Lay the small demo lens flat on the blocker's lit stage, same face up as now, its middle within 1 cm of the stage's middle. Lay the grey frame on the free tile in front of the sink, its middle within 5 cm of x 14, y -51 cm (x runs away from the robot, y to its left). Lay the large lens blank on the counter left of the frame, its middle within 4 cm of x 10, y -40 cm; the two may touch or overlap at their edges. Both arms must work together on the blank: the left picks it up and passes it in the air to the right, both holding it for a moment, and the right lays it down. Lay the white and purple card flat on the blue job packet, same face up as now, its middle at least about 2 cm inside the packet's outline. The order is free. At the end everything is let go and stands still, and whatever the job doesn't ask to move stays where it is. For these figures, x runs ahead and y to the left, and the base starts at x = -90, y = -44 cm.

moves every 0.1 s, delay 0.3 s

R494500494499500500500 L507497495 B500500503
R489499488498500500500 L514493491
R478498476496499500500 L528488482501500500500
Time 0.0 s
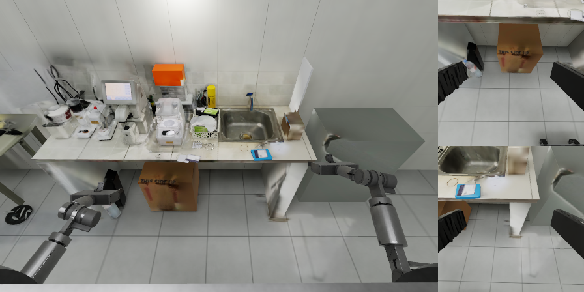C546 R626703420498566575600500502096e632669282 L367725394501569572600498501096e365672257 E500545

R469497465494499500500 L540483474
R465497462493499500500 L545482471501500500500
R463497461493499500500 L546480471502500500500
R462497460493499500500 L546481470
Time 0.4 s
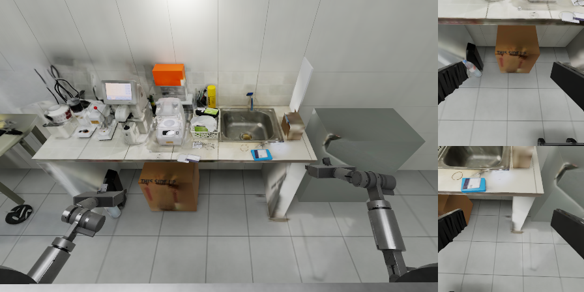C546 R619702411498570572600499503096e628670279 L376720388500569573600499501096e372672252 E500545

R462497460493498500500 L547481470501500499500
R463496460493499500500 L547480471502500499500
R463496460493499500500 L547480470e519489472
R462497460493498500500 L546481470501500500500e511489475
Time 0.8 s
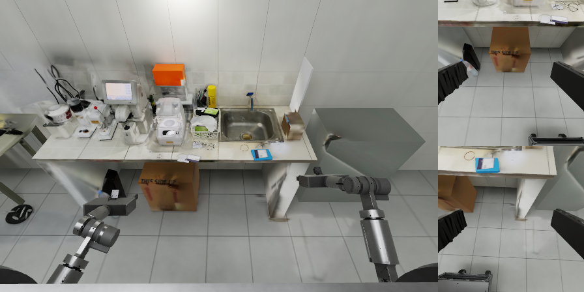C546 R603701393497578563600499505096e619671271 L396711375500567574600500501096e387669239 E500545

R462497460493499500500 L545480471
R462496461493499500500 L546481470501501500500
R462496460493499500500 L547481470502501499500e510488479
R464497462493499500500 L546481470e503491484
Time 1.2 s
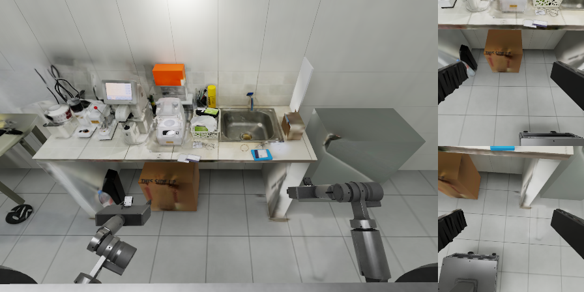C546 R587700375497584554600499507096e608671264 L416701363499565576600500501096e397664227 E500545

R465497463493499500500 L545480471501500501500
R475497474496499501500 L545481471502500500500
R484498484498499501500 L544482472e504494493
R493500492 L531487479e494504505
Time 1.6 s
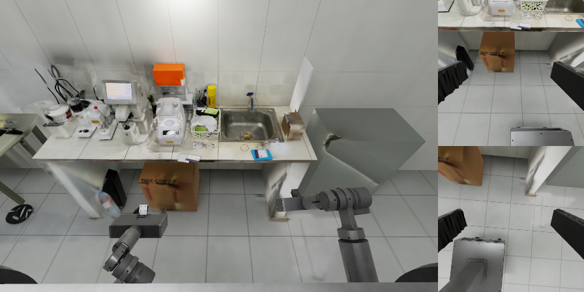C546 R571699357497590543600499508096e598669258 L436692350500563578600500501096e404659219 E500545

R498500499 L519491489502501500500
L509496495
L502500498e498503503
Le498503504
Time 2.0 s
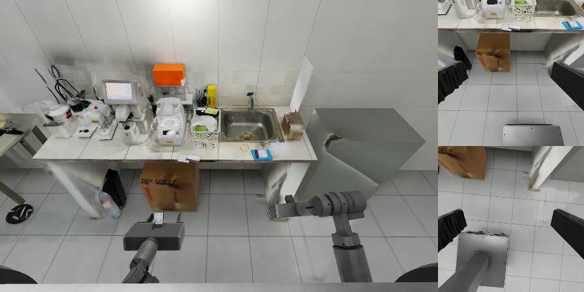C546 R565698351496591541600500509096e593668255 L452685340500562579600500501096e407656215 E500545

hold
R500507500e499507501 L500507500e502507500
R500514500e499514501 L500514500e502514500
R500517500e500517501 L500518500e500517501
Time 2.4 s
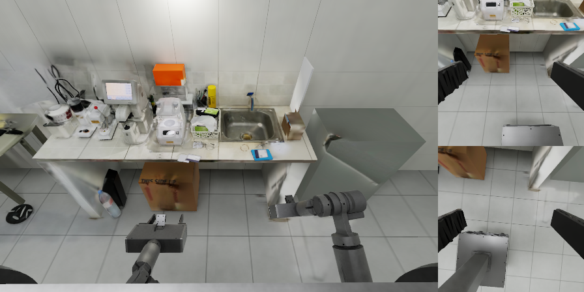C546 R565698351496591540600500509096e593668255 L453684339500561579600500500096e407656216 E500545

R500517500e500517501 L500518500e500517501
R500517500e500517501 L500518499e500517501
R500518500e500517501 L500518499e500518501
R500518500e500517500 L500518500e501518502
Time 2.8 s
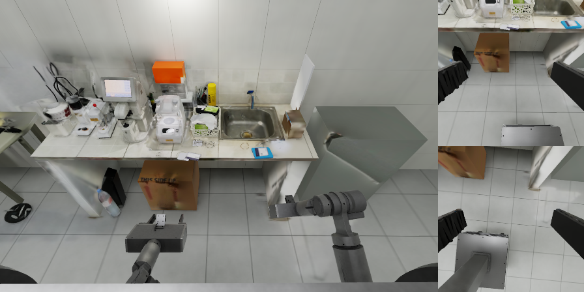C545 R572695353496591541600500509096e599665256 L460681341500561579600499500096e413653217 E500545

R500517500e500517500 L500518500e501517502
R500517500e500517501 L500518500e501517501
R500518500e500517500 L500518500e501518501
R500518500e500517500 L500518500e500518502
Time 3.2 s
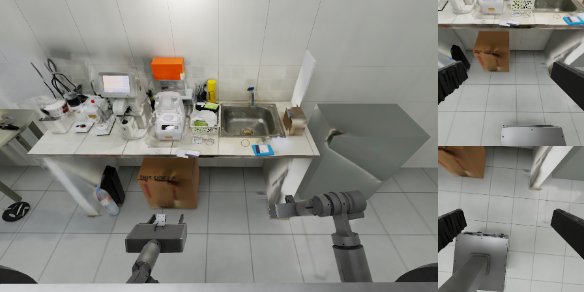C546 R566698349496591541600500509096e593667253 L454684338501561579600500499096e407655215 E500545

R500517500e500517500 L500517500e500517502
R500517500e500517501 L500517500e501517501
R500512500e500511500 L500512500e501512501
R500506500e499505500 L500506500e500506501
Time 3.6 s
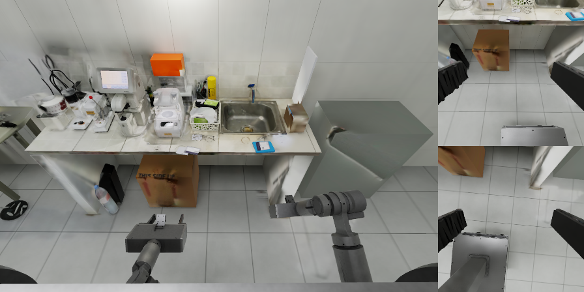C546 R565698355496591541600500510096e594668259 L453685342500561579600500501096e408656218 E500545

R500503500e499503501 L500503499e501504501
R500503500e499504501 L500503500e501504501
R500503500e499505501 L500503500e502505501
R500503499e498506502 L500503500e502506501
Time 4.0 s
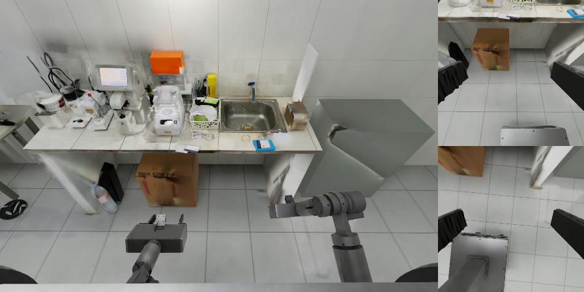C546 R566699350496591541600500509096e594668254 L454685338500561579600500500096e407656215 E500545

R500503500e499504501 L500504500e501504501
R500503500e499503501 L500503500e501503501
R500503500e499504501 L500503499e501504501
R500503500e499505501 L500503499e501505501
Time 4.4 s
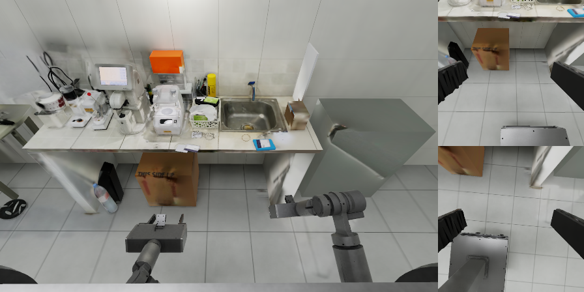C545 R566697352496591541600500509096e594667255 L455684340500561579600500500096e408655217 E500545

R500503500e498506501 L500504500e502506501
R500504500e499504501 L500504500e501504501
R500503500e500503501 L500503500e501503501
R500503500e499504501 L500503500e502504501
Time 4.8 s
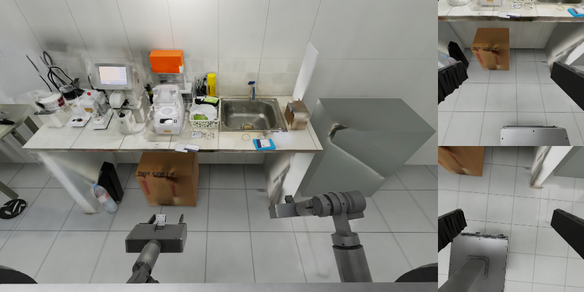C545 R566698352496591541600500509096e595667255 L455684340500561579600500500096e408655217 E500545

Re498504501 L500502500e502504501
Re498504501 Le502504501
Re498504502 Le502504501
Re498504502 Le502504500
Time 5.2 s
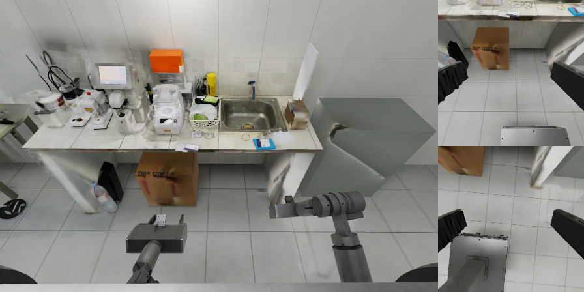C545 R566698352496591541600500509096e595667255 L455685340500561579600500500096e408655217 E500545

Re498504501 Le503503500
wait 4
B505502500
B509504500
B514505500
B517507500
B519508500
B520509500
B520509500
B520509500
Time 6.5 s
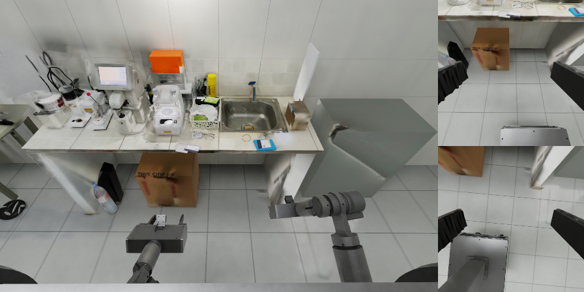C546 R563695346496591541600500509096e592664250 L452681334500561579600500500096e405652211 E500545

B520509499
B520509499
B520509500
B520509500
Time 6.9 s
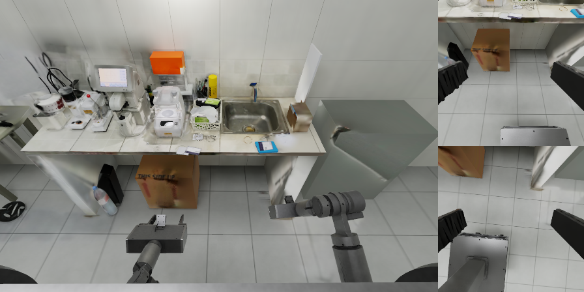C546 R563703353496591541600500509096e591672256 L452689341500561579600500500096e404660218 E500545

B520509500
B519509500
B519509500
B519509500
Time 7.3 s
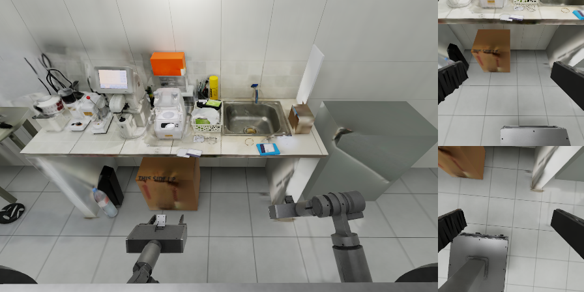C545 R566698352496591541599500510096e596667255 L455684338499561579600500501096e409655214 E500545

B520509500
B520509500
B520509500
B520509500
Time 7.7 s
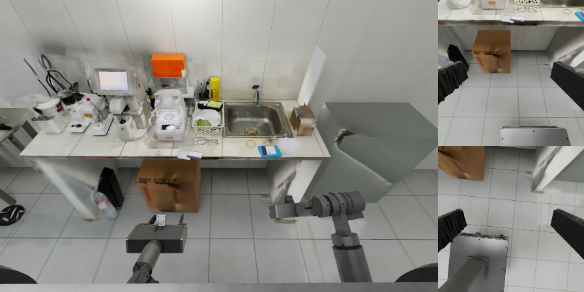C546 R564699351496591541600500510096e594668255 L453686339500561579600500501096e407656215 E500545

B520509500
B520509500
B520509500
B520509500
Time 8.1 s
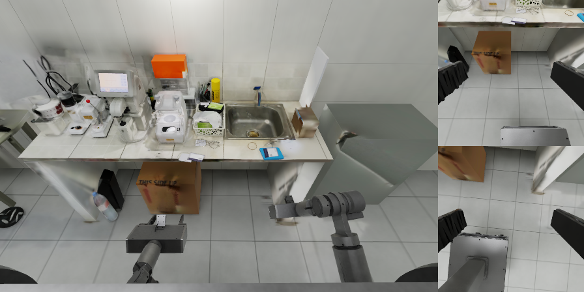C546 R565701349496591541600500509096e593670252 L453687336500561579600500500096e406658213 E500545

B520509500
B520509500
B519509500
B519509500
